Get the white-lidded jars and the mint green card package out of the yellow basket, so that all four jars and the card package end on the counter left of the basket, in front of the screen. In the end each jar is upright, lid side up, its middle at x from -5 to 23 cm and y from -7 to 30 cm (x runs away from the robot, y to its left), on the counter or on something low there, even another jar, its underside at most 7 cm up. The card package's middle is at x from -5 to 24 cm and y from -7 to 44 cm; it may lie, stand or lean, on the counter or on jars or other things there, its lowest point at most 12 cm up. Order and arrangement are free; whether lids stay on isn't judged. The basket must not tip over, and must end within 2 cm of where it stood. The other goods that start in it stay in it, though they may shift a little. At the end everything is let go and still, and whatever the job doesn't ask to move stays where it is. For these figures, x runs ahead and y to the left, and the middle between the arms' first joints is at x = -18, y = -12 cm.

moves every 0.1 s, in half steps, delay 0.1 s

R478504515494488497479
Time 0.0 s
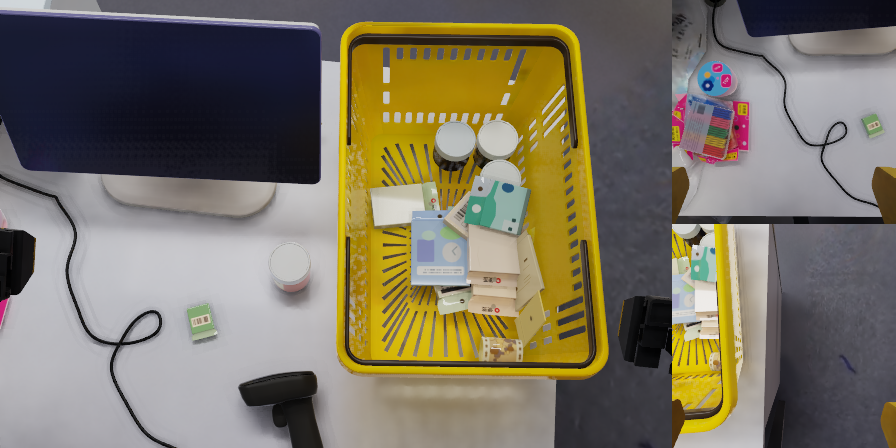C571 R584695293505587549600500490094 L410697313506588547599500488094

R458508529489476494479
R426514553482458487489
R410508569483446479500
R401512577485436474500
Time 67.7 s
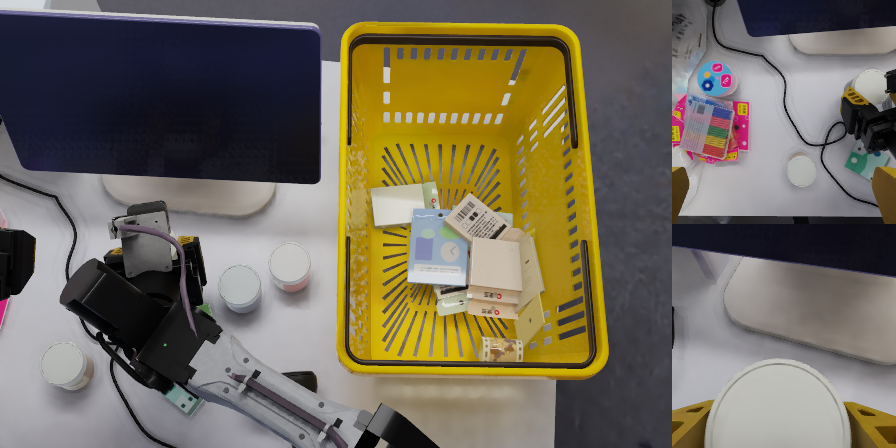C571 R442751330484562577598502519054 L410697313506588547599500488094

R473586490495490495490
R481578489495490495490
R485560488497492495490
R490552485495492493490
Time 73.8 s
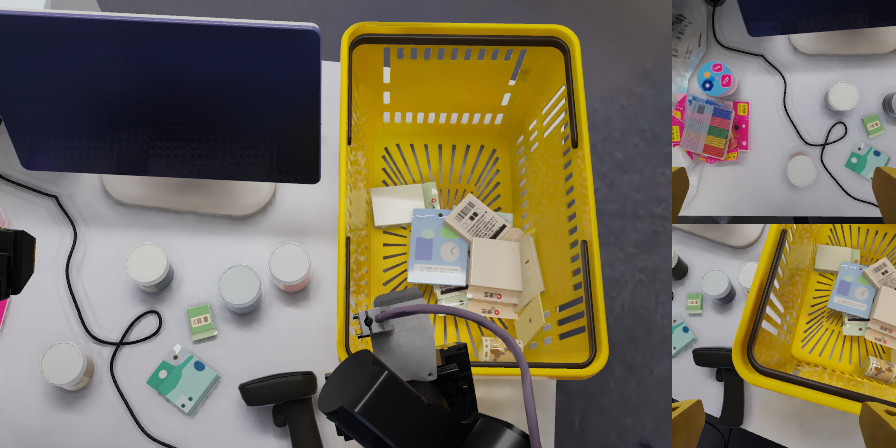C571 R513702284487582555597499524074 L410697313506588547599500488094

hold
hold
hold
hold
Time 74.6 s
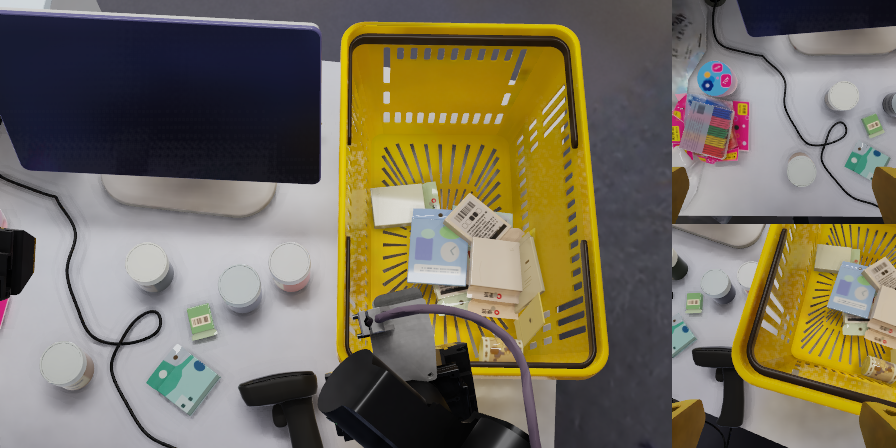C571 R513702284487582555597499524074 L410697313506588547599500488094

hold
hold
hold
hold
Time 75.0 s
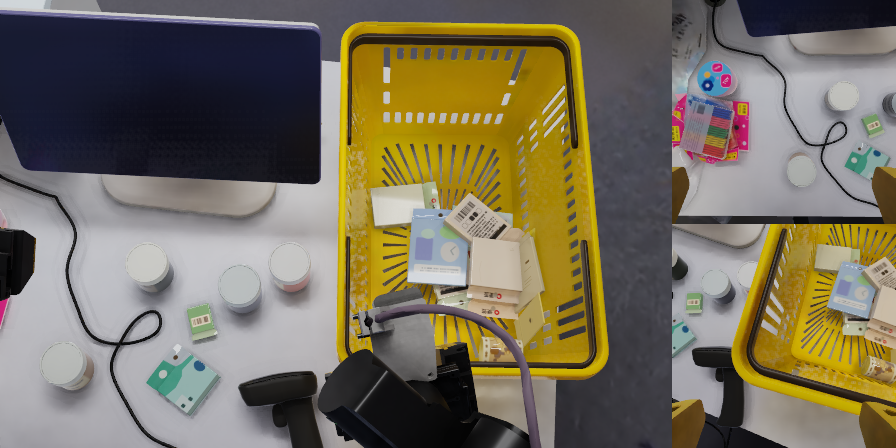C571 R513702284487582555597499524074 L410697313506588547599500488094

done
